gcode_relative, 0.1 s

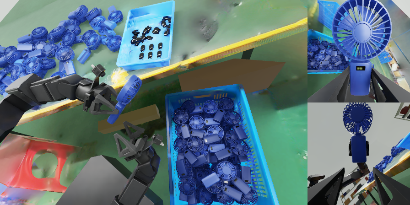R 434 -114 81, 25 68 69, 66 40 -63, 71. L 487 -93 148, 17 -90 -39, -67 -40 63, 47. Camera 454 -407 561, 21 46 -86, 56 -78 -28

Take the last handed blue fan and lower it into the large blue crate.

T1 G91 G1 X0.1 Y1.2 Z0.9 A0.0 B0.0 C0.0 S71.9
T2 G91 G1 X0.0 Y0.0 Z0.0 A0.0 B0.0 C0.0 S3.8
